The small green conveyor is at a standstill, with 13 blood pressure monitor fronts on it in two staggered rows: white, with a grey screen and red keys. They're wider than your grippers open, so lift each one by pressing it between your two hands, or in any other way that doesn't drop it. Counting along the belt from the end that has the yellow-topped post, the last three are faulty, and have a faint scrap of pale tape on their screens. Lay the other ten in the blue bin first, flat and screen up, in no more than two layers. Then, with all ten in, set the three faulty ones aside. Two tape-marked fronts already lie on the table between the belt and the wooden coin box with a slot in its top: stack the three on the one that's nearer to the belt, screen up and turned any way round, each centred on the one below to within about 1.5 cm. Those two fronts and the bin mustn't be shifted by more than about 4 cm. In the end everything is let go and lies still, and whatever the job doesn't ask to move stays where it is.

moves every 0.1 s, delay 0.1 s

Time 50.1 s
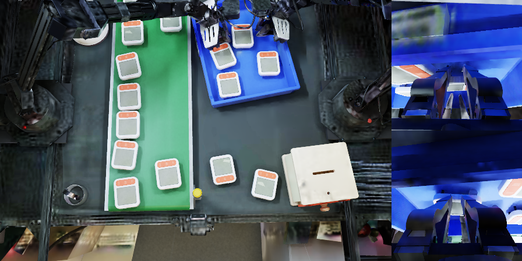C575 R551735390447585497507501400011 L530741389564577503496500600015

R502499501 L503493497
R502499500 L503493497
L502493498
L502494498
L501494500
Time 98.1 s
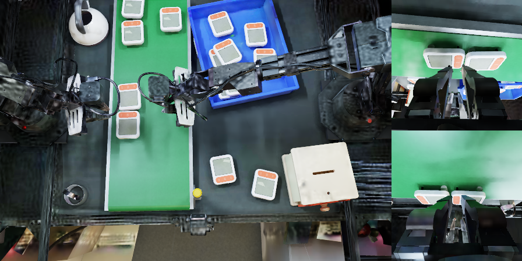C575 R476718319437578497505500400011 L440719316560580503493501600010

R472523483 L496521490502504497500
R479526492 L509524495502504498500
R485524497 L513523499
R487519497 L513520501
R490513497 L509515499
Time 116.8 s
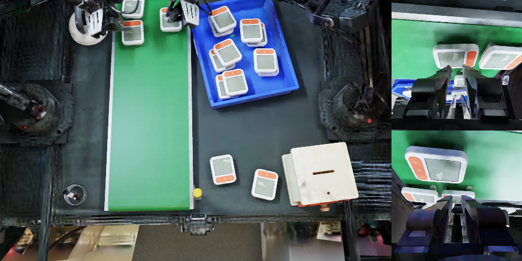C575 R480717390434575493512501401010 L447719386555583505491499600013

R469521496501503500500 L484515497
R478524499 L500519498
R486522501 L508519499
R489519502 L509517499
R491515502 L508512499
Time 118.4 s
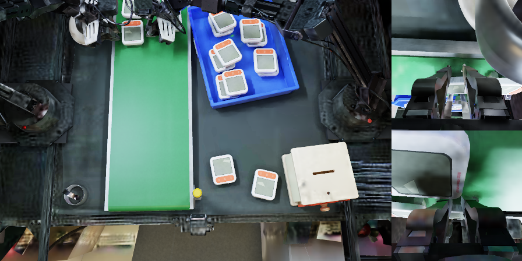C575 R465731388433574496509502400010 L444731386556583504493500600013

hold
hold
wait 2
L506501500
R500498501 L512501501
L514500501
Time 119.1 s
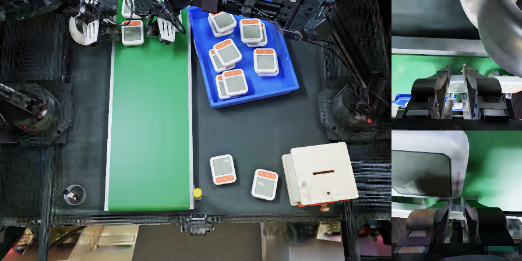C575 R465731388433574496509502400010 L445731385556583503493500600013

L513499504
L512498506
L512499506
R496498497 L511497505501500498500
R491496490499499501500 L511495504
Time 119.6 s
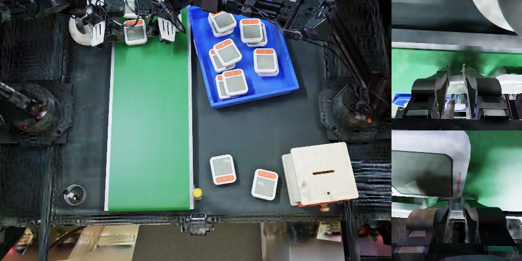C575 R466730388434575496508502400010 L449732385555583503493501600013

R488486486499499503500 L508487502501500497500
R485480481500498504500 L506480501501501497500
R487465481500498504500 L507465500501501497500
R489453481500497503500 L509453501502501496500
R500451471501499502500 L518455489503504495500
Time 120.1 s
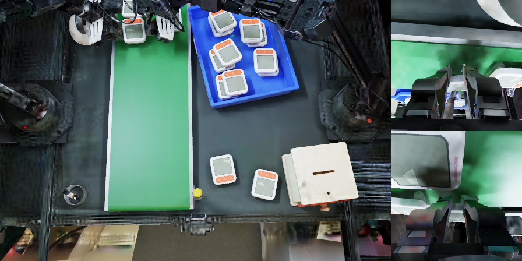C575 R465727387434575495507500400010 L448726384556583503492502600013

R509455461502502502500 L526462476502506495500
R520469446502504501500 L535475460502508495500
R527481439502505500500 L541484451502509495500
R529488434502505500500 L543491444502509494500
R530492433502505500500 L543493441501509494500
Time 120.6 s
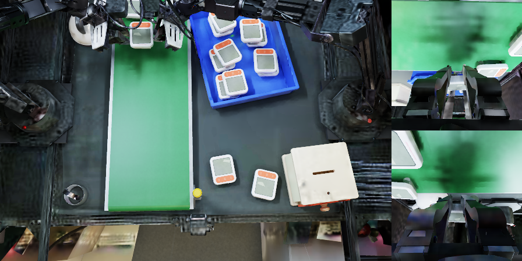C575 R474716373436576501499500400010 L457716371560580500499500600013

R530492434502505501500 L543493441500509494500
R531493436502505501500 L544492442500508494500
R531494438502505502500 L544492442500508495500
R530495439502504502500 L544493443501508495500
R530497442502504502500 L544491446502508495500
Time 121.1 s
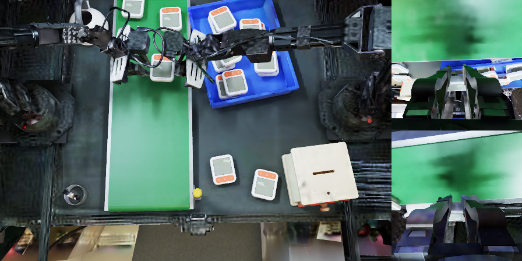C575 R491714343438578508486499401010 L474716343562578491512501599013

R531497446502503501500 L545489450502507495500
R531499447503503501500 L546489452502507496500
R532500448504503500500 L547487451502507496500
R533502446504503500500 L548486449502507495500
R534502446504504500500 L550486448502508495500
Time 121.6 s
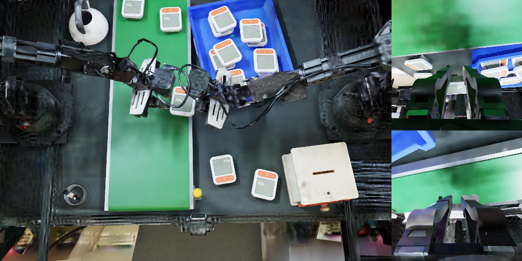C575 R506714319439578513475497403010 L489716320560578485523502597013

R534503448505505501500 L550486447502508496500
R534503448506505501500 L551485446501507496500
R533504451506505501500 L549486445501508497500
R532504452506505502500 L548487445501508497500
R526514461506505502500 L544495453501506497500
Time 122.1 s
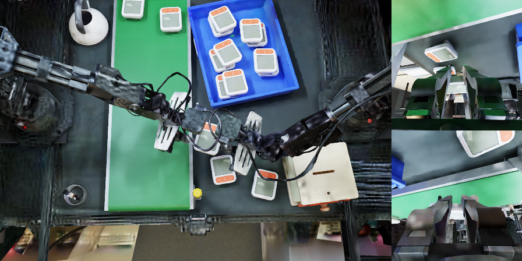C575 R522714292439577520465497406010 L506716297556580479534501594013

R521524467506505501500 L539505459501505497500
R510533484505503500500 L528515474501503496500
R502539497505501500500 L520520487500502495500
R498537506505500500500 L515516495499500494500
R496532511505500500500 L514512500499499494500
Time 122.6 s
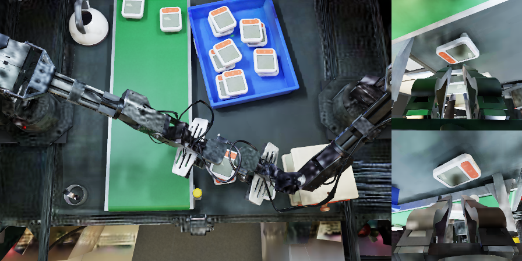C575 R529725280440576523461497408010 L513726286553581477540500592013

R495521513505500499500 L513502501499499494500
R495512514505500499500 L512494502499499495500
R496508514505500499500 L512490502499499495500
R495506514505500500500 L512489502499499495500
R496507515505500500500 L512489503499499495500
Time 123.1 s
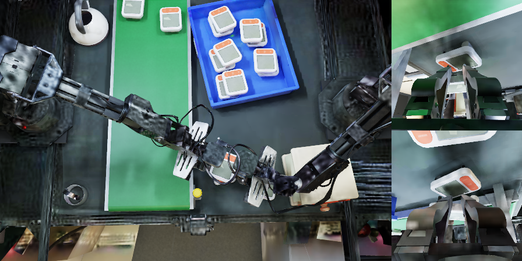C575 R529729280440576523461497408010 L513730285553581477540500592014

R495506515505500500500 L512488502499499495500
R495506515505501500500 L512488503499499495500
R495506515505501500500 L512488503499499495500
R495506515505501500500 L512488503499499495500
R495509514505504499500 L514493504500502495500
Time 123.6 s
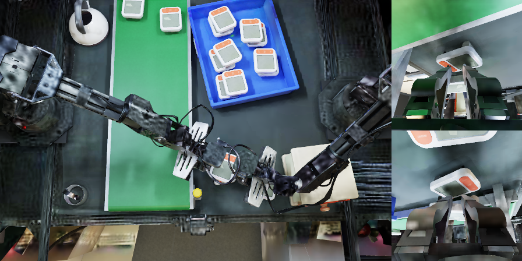C575 R529729280439576523462497408010 L513730285553581476540501592014

R495513514505507499500 L514499505500505495500
R495514513505507500500 L514499504499503495500
R495513512504504500500 L514497502498500495500
R496512511504501500500 L512497501499499495500
R496512510503500500500 L510498502499499496500
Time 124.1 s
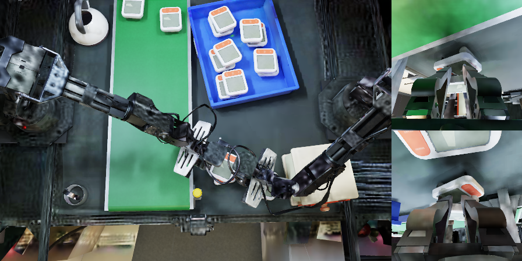C575 R529733280441577527456498410010 L514734286552581474545500589014

R501508504503499499500 L506499505500499497500
R507504500503498498500 L501500508501499499500
R511499496503498498500 L495496509
R513492493503498499500 L489492510
R510480494503498499500 L493477507
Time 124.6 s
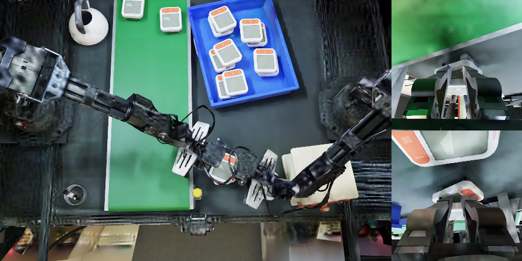C575 R531733279442577527456498410010 L511736287550583474545501589014

R505472498503498500500 L500463505499499497500
R500464507502498500500 L501453510499498497500
R498460514502497500500 L501447516500497496500
R494469533501496499500 L498454534500495494500
R489482550501495499500 L493466547500494494500
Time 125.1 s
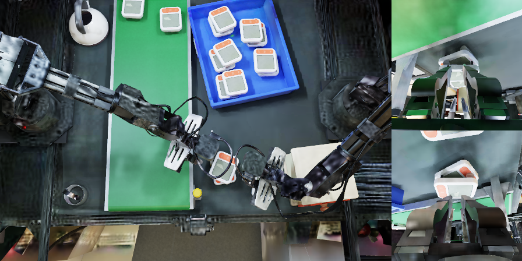C575 R532719279441577525460499408010 L507724290550583475544501590014

R486496566502494498500 L484481562499492495500
R486503574502493498500 L479489570499490496500
R486506577501492497500 L477492572499489495500
R486507577501491497500 L477493573499489495500
R487508574501492497500 L477495568499490496500
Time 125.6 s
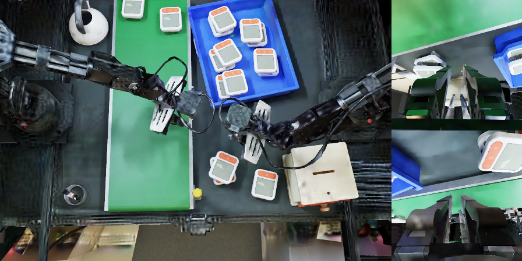C575 R523714311440578517472499404010 L497719319557580480533500594014

R489507568500493497500 L478495565498489496500
R491507560500494497500 L480496557498490496500
R491507554499495498500 L482496551499492497500
R490507549498496498500 L484497547499493498500
R489507547498497498500 L484497545500493498500
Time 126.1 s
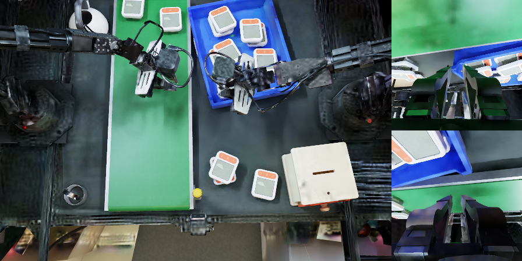C575 R518714335440579513482502402010 L488718340562577485523500597014

R488508550497497498500 L483498548500492497500
R487508553498496498500 L481498550500492497500
R485508562497496497500 L479497558499491497500
R485509568497495497500 L476498564499490497500
R484508572497494497500 L474498567499490497500
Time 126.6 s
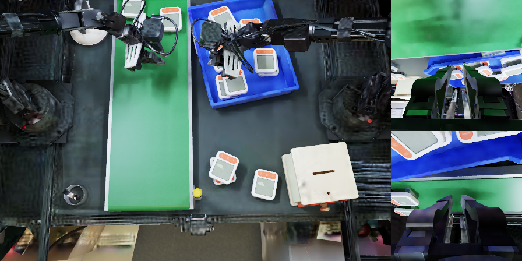C575 R510714362441580507493503400010 L478718364566574492512499599014

R484508573497494497500 L475499568499490497500
R484509569497494497500 L479498565500491497500
R484510564498494497500 L482498562501491497500
R484515551499495498500 L490504550501493497500
R484521540499495497500 L497509541501495498500
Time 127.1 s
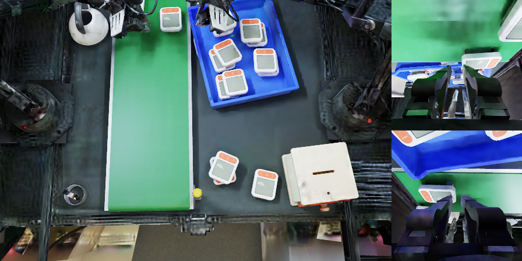C575 R503715390443582501501502400010 L468719387569573499501500600014

R484526522499497498500 L506516526501497498500
R485530508 L513519515
R487529500 L514518509
R487526498 L515516506
R488521497 L514512505
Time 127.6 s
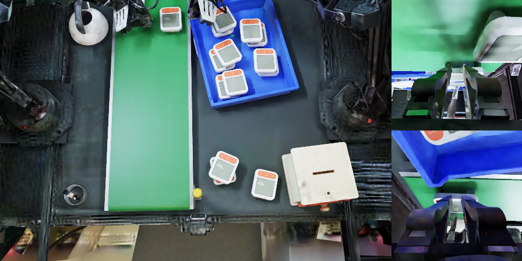C575 R496725398444583499503501400010 L471728394569572502497500600014

R491519498 L512510506
R495514498 L508504506
R498509498 L505499506
R499507498 L503498505
R499506498 L503498505
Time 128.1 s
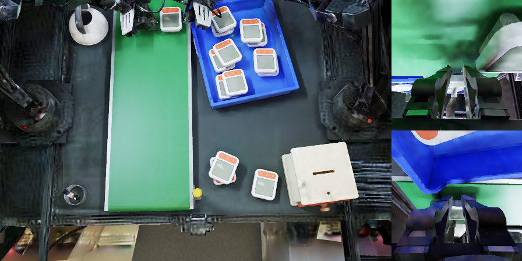C575 R494728398444583499503501400010 L473731394570572502497500600014

R499507498 L503498505
R499506498 L502498504
R499504498 L502498502
R500503498 L501499502
hold
hold
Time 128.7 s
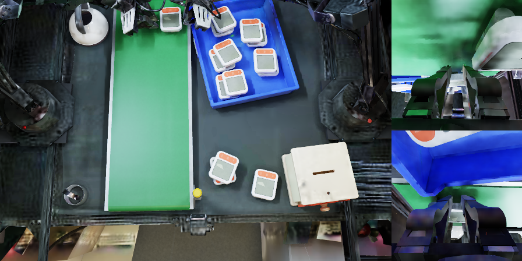C575 R494730397444583499504501400010 L474731396570571503497499600014

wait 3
L503500499
L507500500
L509500499
L511500498
L512500499
L514500499
R496498496500499501500 L514497496
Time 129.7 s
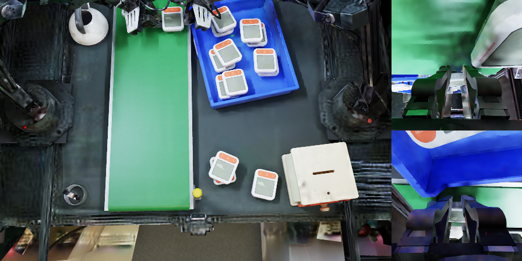C575 R494730398445583499504501400010 L477731397570572503496499600014

R490496491 L514495491499502499500
R486488487499498503500 L511487488499502498500
R483481483500498504500 L508480486499503497500
R484469480500498503500 L509466484500504497500
R486456479500499503500 L510455483501504497500
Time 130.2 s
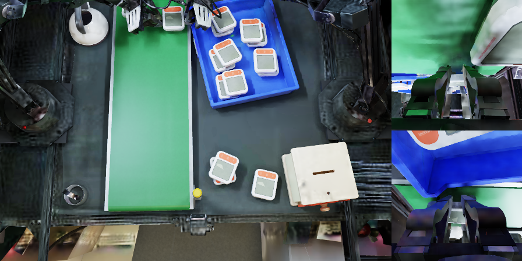C575 R494729397445584498504500400010 L477728396570572502496501600014

R493454466501500503500 L516460468501505497500
R500461454502502503500 L521468456502507496500
R506474439502504502500 L525481440501509496500
R508483429502504502500 L525490430500510496500
R509487427502505502500 L526493425499510496500
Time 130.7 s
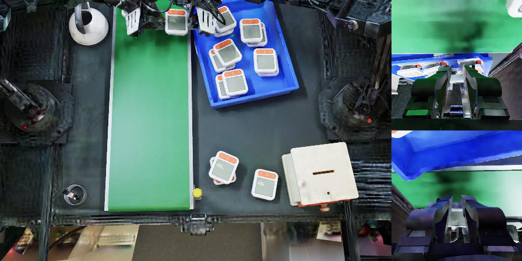C575 R498719385446584501497500400010 L481718385571570500501499600014

R510488429502505502500 L526494425498509496500
R510489430502505503500 L526494425498509497500
R510488432502504504500 L525493426499509497500
R509488433502504505500 L524493426499509498500
R509488434503504505500 L524492428499508498500
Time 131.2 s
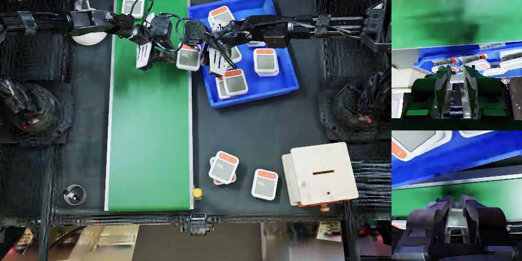C575 R507719355449586507486499401010 L490719358572569491513499599014

R509489438503504505500 L523492430499508498500
R508489440503503506500 L522492432500507498500
R508489443503504506500 L522491436500507499500
R510491446503504505500 L524491438501507499500
R512493446504504504500 L526491439502507499500
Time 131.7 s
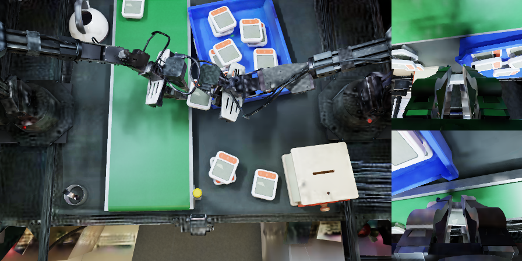C575 R515718323448585511475498403010 L499718327569570481524502597014

R513494447504505504500 L527490439503507499500
R512495447505505505500 L528490438503508499500
R512496449505506505500 L528490439503508499500
R510498452505506504500 L527491441503508499500
R508500454505507504500 L526491442503508499500
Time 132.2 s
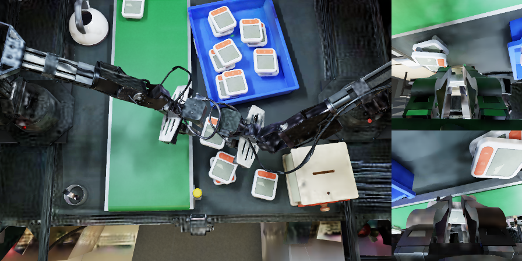C575 R524718296447583517467498406010 L508718301563574476533502594014

R504503463505506504500 L522495450503508499500
R501506472505506504500 L519499459503506498500
R497511487505505503500 L514503472502504497500
R493513497504503503500 L511505482501503497500
R491508505503502502500 L509500489500502497500
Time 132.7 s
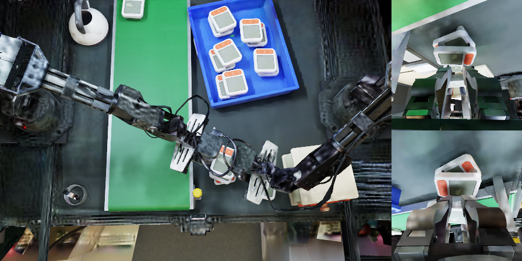C575 R529722281446581522461499408010 L513722287559576475539500592014

R491502509503502502500 L507494493499501496500
R490499511503502502500 L507489494499500495500
R490499511503502502500 L507489495499500495500
R490498511503502502500 L507489495499500496500
R490498512503502502500 L506490495499500496500
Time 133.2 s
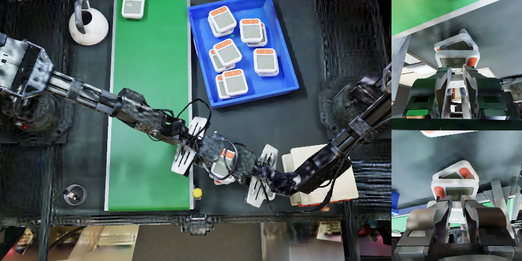C575 R529723279446581522461499408010 L514724286559577474540500592014

R490498512503502502500 L506490495499500496500
R490498512503502502500 L506490495500500496500
R490498512503502502500 L506489495500500496500
R490497511503502502500 L506490495500501496500
R490498512503502502500 L506490495499501496500
R490498512503502502500 L507490495499501496500
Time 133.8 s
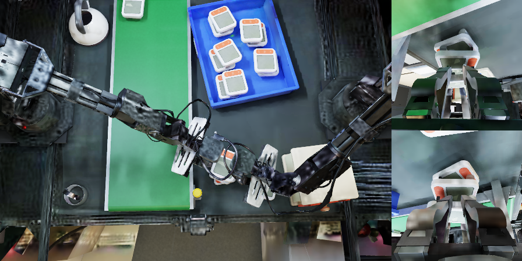C575 R529723279446581522461500408010 L514724286559577474540500592014

R490498512503502502500 L507489496499501496500
R490498513503502502500 L507489496499500496500
R490498512502502502500 L507489496500500496500
R490498512503502502500 L507488496500500495500
R490498512503502502500 L506490496500501496500
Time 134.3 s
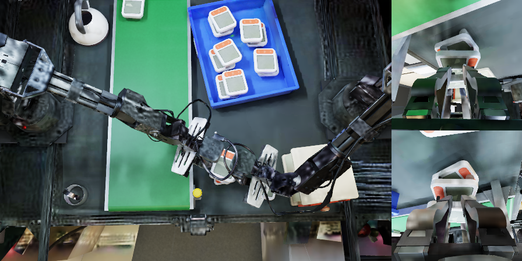C575 R529723279446581522461500408010 L514724286559577475540500592014

R490498513503502502500 L507489496499501496500
R490498513503502502500 L506489496499500496500
R490498513503502502500 L507489497499500496500
R490498512503502502500 L507489497499500496500
R489502512503505502500 L506496496500503496500
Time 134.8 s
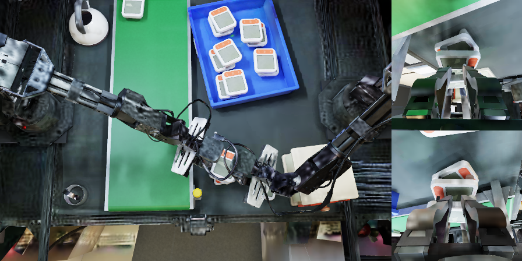C575 R529723279446581522461500408010 L514724286559577474540500592014

R488506512503508502500 L506502496500506496500
R489507511503507502500 L506503497499504496500
R490506511503504502500 L505502498499501497500
R495502506502502501500 L499502501499500499500
R501500501502500500500 L495502504501500501500
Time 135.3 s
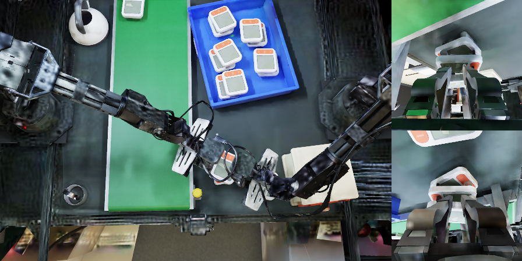C575 R530726278447581524457499410010 L514727286558576471545500589014

R506496500 L490498507
R510492498501499500500 L485494509501498501500
R508480499 L489479507
R504469501 L494466506
R495465516502498501500 L490463516500499498500
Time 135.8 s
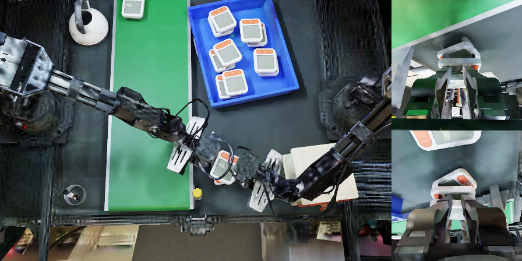C575 R533722277449582524457500410010 L510724287555578472544501590014

R487465527501498502500 L486461527500498497500
R478475547500498502500 L477472547500495497500
R472486561501497502500 L469485560500494497500
R470495572501496502500 L463495568499493498500
R469499576501496501500 L461498571499492498500
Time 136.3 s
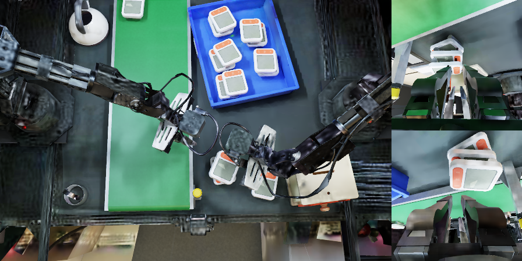C575 R525713291446582521463500407010 L502714302559576473542499591014

R469500577501496501500 L459499571498491499500
R470500576501496501500 L458500570498491500500
R470500576501496502500 L457501569499491501500
R470501576500496502500 L456502568499492501500
R468502576500496503500 L456503568499492502500
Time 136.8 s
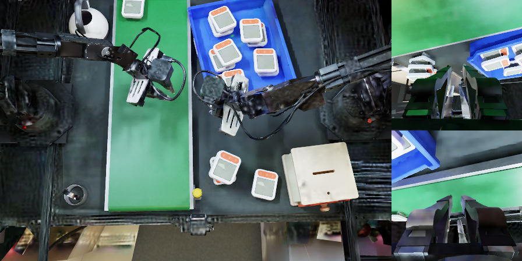C575 R510713326443581517474501404010 L483713335563575480532498595014

R467501575500497503500 L456504568499492503500
R466500575500498504500 L457504566499493503500
R467500575499497504500 L457504565499493504500
R467500576499497505500 L457504564499493504500
R468501577499498505500 L459503565500493504500
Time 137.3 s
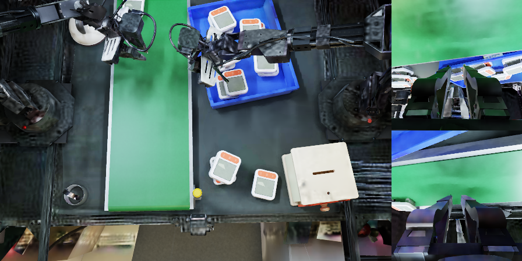C575 R495713358438578513483503401010 L465713365562577486523499597014

R468500576499498505500 L460502567500493505500
R468500575499497505500 L460501567500493505500
R469500575499497506500 L460501566500494505500
R469499576499497506500 L460502566500494506500
R472501570499497505500 L464504560500494506500
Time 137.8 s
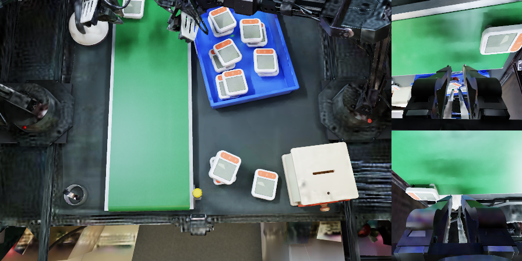C575 R480714389432573508490502401010 L447713394557582493513500599014

R475502564499497505500 L468505554501495505500
R477511547500498504500 L482515539501497504500
R478520534500498503500 L493524526500498503500
R482525519 L504529512
R484526508 L509529505
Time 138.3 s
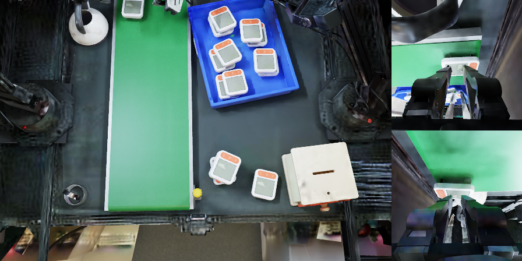C575 R471720408429570505493501400010 L439719409553585496508500600014

R488521506 L511525500
R489517504 L510524497
R490511502 L507522494
R491508501 L506519494
R495503502 L503513494
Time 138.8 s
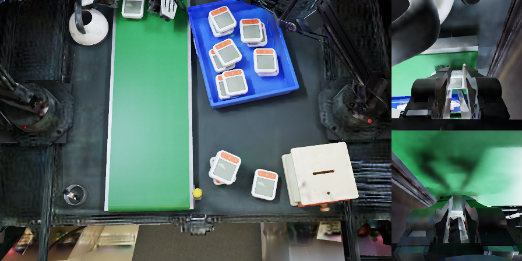C575 R466731409429570505494500400010 L443728411553585497508498600014

R497498502 L501508494
R499495503 L500505494
R499496503 L499504494
R499496502 L499504494
R500496502 L499504494
R500496502 L500503495
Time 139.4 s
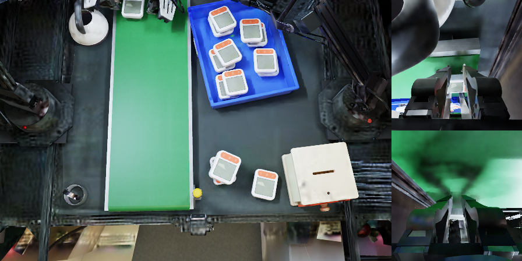C575 R465732409429570505494500400010 L444730411553585497508499600014

R500496502 L500502497
R499497501
R499497501
R500497502
hold
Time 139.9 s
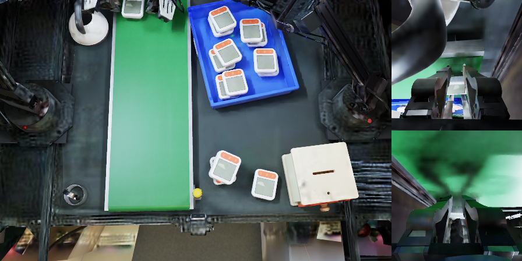C575 R465731409428570505494501400010 L444731410553585496508500600014

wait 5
L507500499
L513500499
L516499499
L514498500
L514496503
L516496504
